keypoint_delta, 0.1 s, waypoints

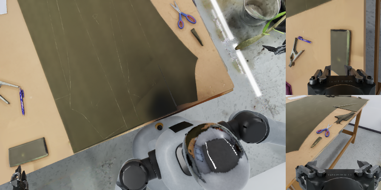R 587 1086 452, -65 58 49, 59 -1 81, 102. L -552 1153 -160, -32 76 56, 25 64 -73, 35. Camera 1267, 0 99 16, 100 0 0

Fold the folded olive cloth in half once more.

done
